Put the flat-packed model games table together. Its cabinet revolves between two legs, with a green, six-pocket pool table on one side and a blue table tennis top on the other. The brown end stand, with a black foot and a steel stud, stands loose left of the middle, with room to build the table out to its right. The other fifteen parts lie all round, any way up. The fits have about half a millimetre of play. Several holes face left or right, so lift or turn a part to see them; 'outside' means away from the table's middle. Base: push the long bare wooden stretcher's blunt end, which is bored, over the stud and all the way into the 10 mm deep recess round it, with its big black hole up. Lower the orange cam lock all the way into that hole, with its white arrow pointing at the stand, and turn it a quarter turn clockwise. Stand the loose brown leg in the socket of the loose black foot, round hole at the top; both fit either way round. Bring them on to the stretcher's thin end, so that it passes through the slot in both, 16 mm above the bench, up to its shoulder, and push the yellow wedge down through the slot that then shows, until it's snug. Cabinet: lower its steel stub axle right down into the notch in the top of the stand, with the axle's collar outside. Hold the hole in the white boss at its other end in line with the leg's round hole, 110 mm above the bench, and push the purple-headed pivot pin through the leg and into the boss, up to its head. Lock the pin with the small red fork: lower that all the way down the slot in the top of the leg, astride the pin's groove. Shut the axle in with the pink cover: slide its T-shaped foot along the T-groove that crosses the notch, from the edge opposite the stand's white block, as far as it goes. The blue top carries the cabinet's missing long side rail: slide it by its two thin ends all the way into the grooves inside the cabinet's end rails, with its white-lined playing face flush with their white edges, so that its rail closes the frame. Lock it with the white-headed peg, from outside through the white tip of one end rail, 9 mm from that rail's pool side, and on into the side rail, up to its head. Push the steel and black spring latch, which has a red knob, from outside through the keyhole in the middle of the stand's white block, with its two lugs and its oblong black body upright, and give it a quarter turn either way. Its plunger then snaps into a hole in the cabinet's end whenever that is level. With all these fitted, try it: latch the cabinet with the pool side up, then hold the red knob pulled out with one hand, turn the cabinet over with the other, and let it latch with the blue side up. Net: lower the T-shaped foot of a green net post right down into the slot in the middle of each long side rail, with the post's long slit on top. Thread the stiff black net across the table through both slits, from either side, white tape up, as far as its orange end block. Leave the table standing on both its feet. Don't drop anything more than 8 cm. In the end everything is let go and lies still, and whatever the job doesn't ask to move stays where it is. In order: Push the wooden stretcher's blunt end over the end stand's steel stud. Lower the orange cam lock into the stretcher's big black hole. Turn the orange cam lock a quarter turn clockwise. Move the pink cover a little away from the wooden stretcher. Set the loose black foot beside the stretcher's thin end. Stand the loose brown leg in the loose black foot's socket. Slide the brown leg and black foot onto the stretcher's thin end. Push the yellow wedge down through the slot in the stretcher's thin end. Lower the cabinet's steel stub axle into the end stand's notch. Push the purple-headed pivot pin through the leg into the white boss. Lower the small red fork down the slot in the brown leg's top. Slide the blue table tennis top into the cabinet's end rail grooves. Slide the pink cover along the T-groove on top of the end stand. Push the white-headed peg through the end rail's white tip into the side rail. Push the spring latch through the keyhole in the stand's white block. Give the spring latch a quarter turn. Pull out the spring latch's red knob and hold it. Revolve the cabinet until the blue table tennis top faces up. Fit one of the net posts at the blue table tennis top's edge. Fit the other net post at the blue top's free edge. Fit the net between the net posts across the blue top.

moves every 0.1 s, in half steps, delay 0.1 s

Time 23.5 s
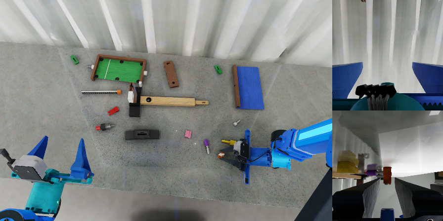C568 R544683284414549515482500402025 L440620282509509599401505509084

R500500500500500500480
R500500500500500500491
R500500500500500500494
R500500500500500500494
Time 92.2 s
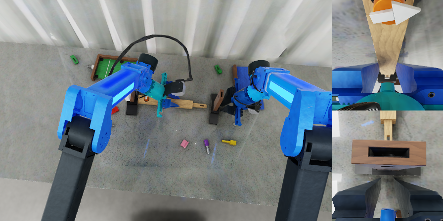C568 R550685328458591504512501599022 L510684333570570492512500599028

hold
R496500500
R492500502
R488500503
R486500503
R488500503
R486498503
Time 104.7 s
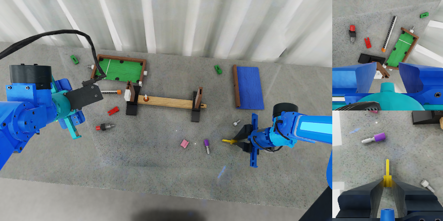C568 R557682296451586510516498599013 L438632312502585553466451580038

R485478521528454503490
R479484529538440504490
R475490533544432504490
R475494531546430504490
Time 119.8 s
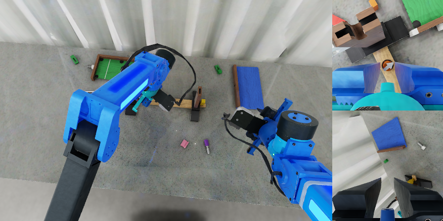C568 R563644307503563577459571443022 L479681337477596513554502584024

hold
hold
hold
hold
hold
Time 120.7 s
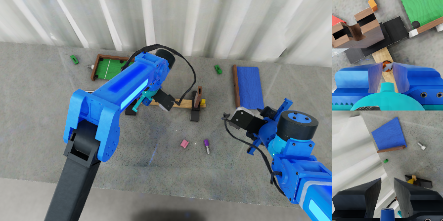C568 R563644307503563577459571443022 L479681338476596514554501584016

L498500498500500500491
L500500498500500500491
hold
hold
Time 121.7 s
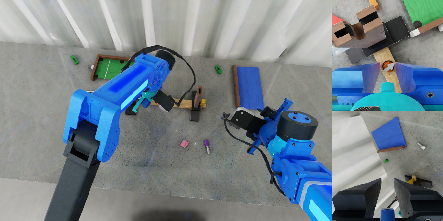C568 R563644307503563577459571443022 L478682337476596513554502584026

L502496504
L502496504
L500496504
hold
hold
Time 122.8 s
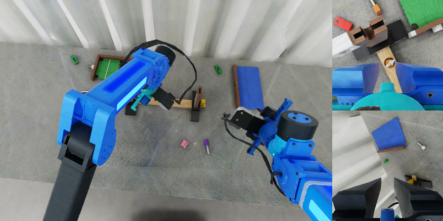C568 R563644307503563577459571443022 L478674335476596514554501584026

L463436422513476483500
R480508507498502504500 L445424432523466473500
R462516512496504510500 L438420445529458469500
R439524521495506518500 L432422451530454465500
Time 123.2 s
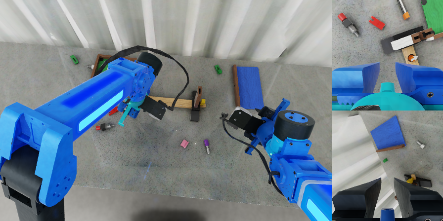C568 R561645307502564576458570442022 L469659320483597519540489591026

R425526529495510524500 L430420451530452465500
R401532534493514532500 L428418455530452463500
R388538539492516536500 L426418459532450463500
R380542541490518538500 L424422467532450461500
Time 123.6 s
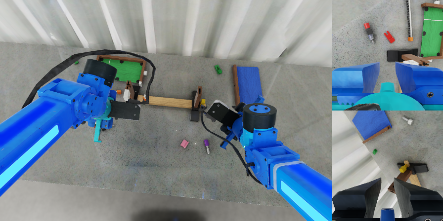C568 R544651312496568573446560441022 L453643309494594534507467594026

R382544541490518538500 L425424473532452461500
R382542539490518538500 L442448503527462467500
R382544539490518538500 L459470526521470475500
R380544539490518540500 L484498541513484483500
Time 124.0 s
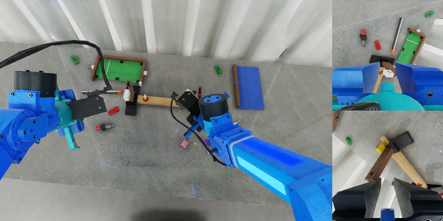C568 R518661321484571568427538443022 L438631306500586550470452582026

R380546539488518539500 L500510546508494492500
R384544537488516539500 L507506534506498494500
R387542535488514537500 L505494520506498496500
R405538528489512530500 L505492512506500496500
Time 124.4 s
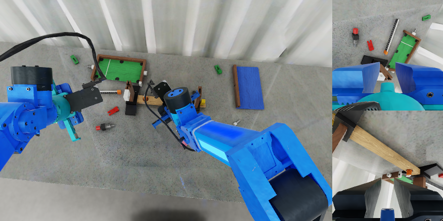C568 R498668328475571566416518449022 L437633311500586551466452581026

R421534521491512526500 L504494510
R441528517491510520500 L506494508
R453526514493506514500 L506496508
R474516509496504508500 L502496506
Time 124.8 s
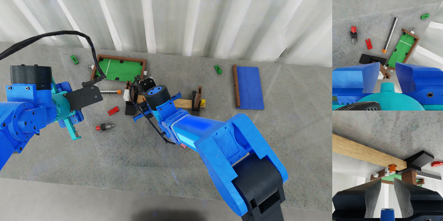C568 R483673332468570564411502454022 L438633311501585552466451580026

R490514500 L502498504
R500510500
R500508502
R500508502
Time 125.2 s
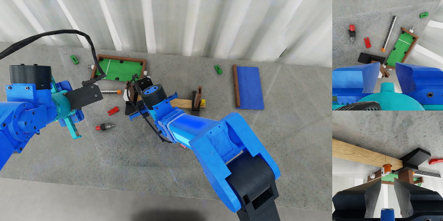C568 R481674332467569564411499455022 L438632312502585553466450580026

R500508500
R500504500
hold
hold
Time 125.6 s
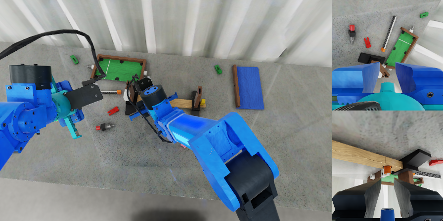C568 R481674333467570564411499455022 L438632312502585553466451580026

R500506504500492498500
R498508506500484498500
R498510506500478500500
R500508508500478500500
R494510510500486500500
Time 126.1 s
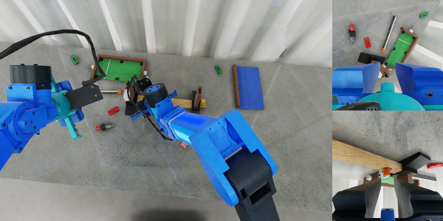C568 R480676333462570560415499447022 L438632312502585553466451580026

R490510510500492500500
R490514506
R494514504
R494512504
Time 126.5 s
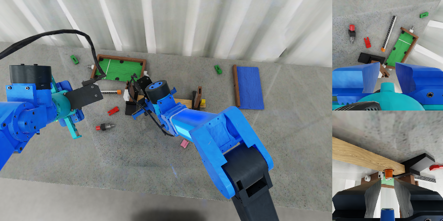C568 R479678336459569559417500444022 L438632312502585553466451580026

R492512506
R492510504
R496508500
R498504498
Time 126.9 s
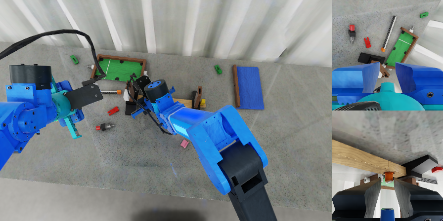C568 R479680338459569559417500444022 L438632312502585553466451580026

hold
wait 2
R500502496
hold
R500500498500500500484
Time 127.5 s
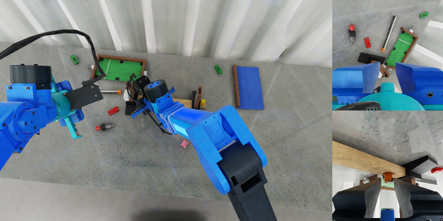C568 R478680337459570559418499443022 L438632312502585553466451580026

R500500498500500500484
R502502500500500498492
R502500500500500500494
R500500500500500500494
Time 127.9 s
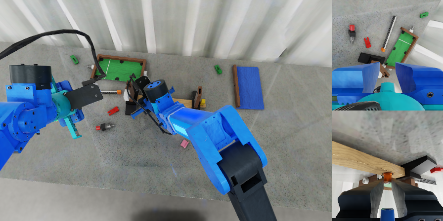C568 R478680337459570559418499443013 L438632312502585553466451580026

R500500500500500500494
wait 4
R500500500500512498490
R500500502500526498490
R500502502500534498490
R500502500500536500490
R500500502500536502490
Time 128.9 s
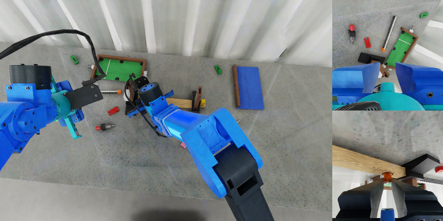C568 R478680337469570564411501455013 L438632312502585553466451580026

R500500502498536502490
R500500500498536504490
R500502500500536504490
R500502502500524502490
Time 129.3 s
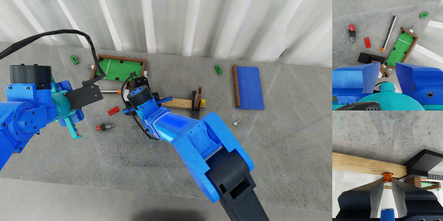C568 R478680337485570570402501478013 L438632312502585553466451580026

R500500502500510502490
hold
hold
hold
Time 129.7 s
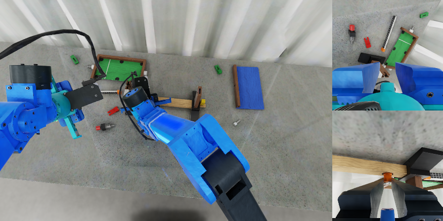C568 R478680338488570570402501482013 L438632312502585553466451580026

R500502500500502502514
R498502500500502502509
R500500502500500502506
hold
hold
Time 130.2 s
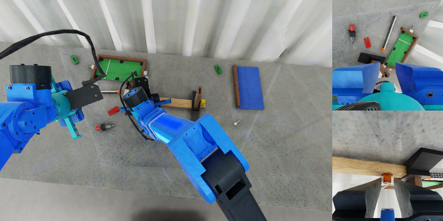C568 R478680338487570570402500483022 L438632312502585553466451580026

hold
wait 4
R501486486 L497512512498492496500
R505474472 L493524526498486490500
R521454477500504502500 L488538543497476484500
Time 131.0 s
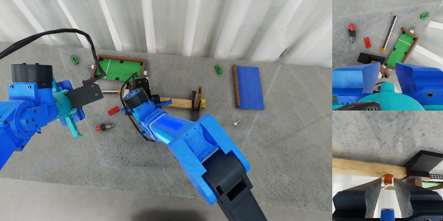C568 R479680336488571570402501482022 L438634313502585552463452579026

R534440489502506504500 L484544555499470480500
R566432503500512506500 L481558571499462474500
R591430514498516508500 L480568581499456470500
R605428513498516510500 L478574589499452468500
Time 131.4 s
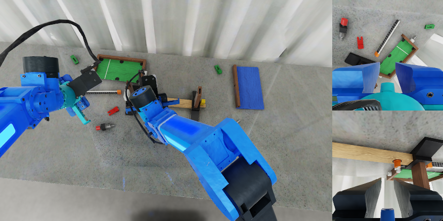C568 R487669334489570570401498486022 L434645324503586550442460571026

R604430505499516512500 L478574591499450466500
R604434495499514512500 L476574591499450466500
R604438489501514512500 L478576589497450466500
R605442481501516512500 L480574583497452468500
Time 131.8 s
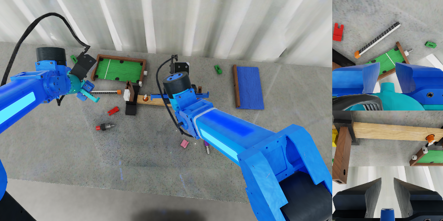C568 R509656335493570571400492498022 L430660341504587550416476549026

R607444477501516512500 L479572575497454470500
R609452467501516512500 L483558563497462474500
R608458459503518512500 L484550553497468478500
R606470447503518512500 L490540540497474482500
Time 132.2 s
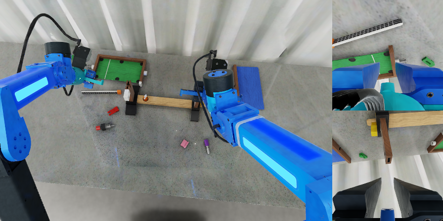C568 R531646330496569573402485509022 L426672355506587550404492525026

R604474443505518514500 L491536530495478486500
R593484440507516514500 L495524512496488492500
R585490438507516512500 L496514502496494496500
R566496445506514510500 L498508496
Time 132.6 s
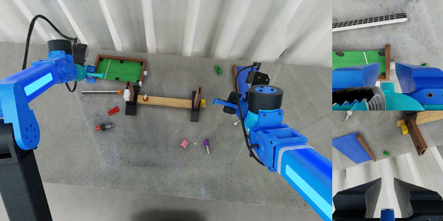C568 R552643318501567574405478522022 L425677361507587550401500514026

R552498452506512508500 L500508496
R536500462506508508500 L498508496
R529500469506506506500 L498508496
R513496485506504504500 L500506496
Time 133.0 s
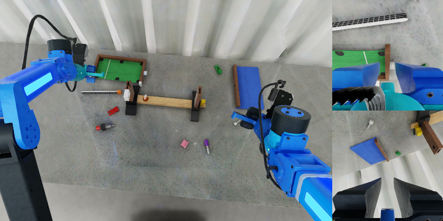C568 R561644308504566575408473528022 L425677361507587549401501513026

R504492498 L500504498
R498490504
R498492502
R498492502
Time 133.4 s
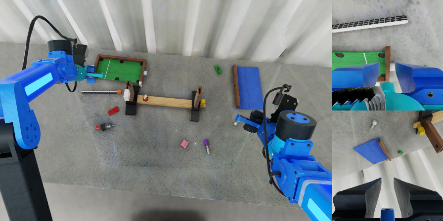C568 R563645307504565576409472529022 L425678360507587549401501513026

R498492502
R498494502
R498496500
hold
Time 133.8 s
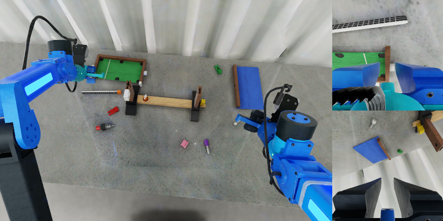C568 R563644307504564576409471529022 L425678360507587549401501513026

hold
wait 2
L500508506
L503516512502502502500
L503518514
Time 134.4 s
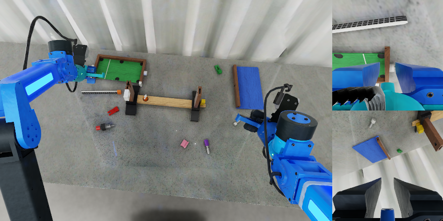C568 R563644307504564577409471529022 L425679361507587548401501513026

L503514514
L505508514
L505508512
L505508512
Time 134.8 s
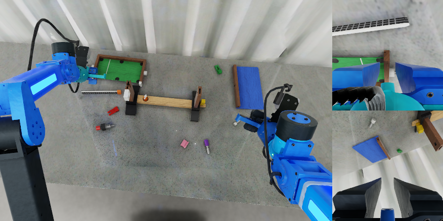C568 R563644307504564577409471529022 L425683362507587548401500513026

L503508514
L503508512
L502504508
L504500504
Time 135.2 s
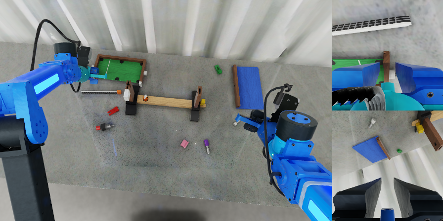C568 R563644307504564577409471529022 L425685364507587549401500513026

L502496504
L502496504
L502496504
L502496504
L502496504
L502496504
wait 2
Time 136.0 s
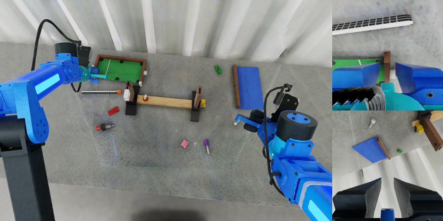C568 R563644307504564577409471529022 L425685364507587549401500514026

hold
hold
L500500500500500500474
L500500498500500500474
L500500498500500500487
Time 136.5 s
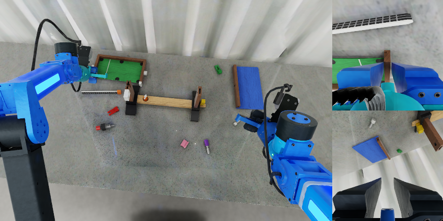C568 R563644307504564577409471529022 L425684364507587549401500514011

L500500500500500500491
L500500500500500500491
L500500498500500500491
hold
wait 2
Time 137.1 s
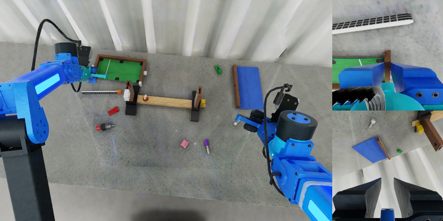C568 R563644307504564577409471529022 L425684364507587549401500514010

hold
L500482500
L500464500
L512440497496500498491
L526426497494500496491
L563418487488502493491
